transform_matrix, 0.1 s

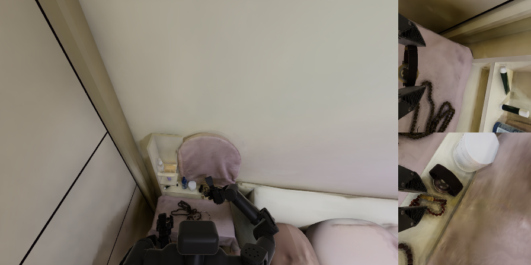R 486 -68 118, 43 25 -87, 50 -87 0, 22. L 282 221 96, 70 20 -69, 27 -96 0, 62. Camera -56 3 1339, 69 3 -72, 8 -100 4
right matrix: 0.753 0.496 0.433 0.486 0.430 -0.868 0.247 -0.068 0.499 0.000 -0.867 0.118; gripper: 0.022
left matrix: 0.659 0.275 0.700 0.282 0.188 -0.962 0.200 0.221 0.728 0.000 -0.686 0.096; gripper: 0.062

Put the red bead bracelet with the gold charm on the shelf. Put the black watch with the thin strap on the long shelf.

right matrix: 0.751 0.497 0.435 0.485 0.431 -0.868 0.247 -0.067 0.500 0.002 -0.866 0.119; gripper: 0.024
left matrix: 0.658 0.272 0.702 0.283 0.188 -0.962 0.198 0.220 0.730 0.002 -0.684 0.097; gripper: 0.053
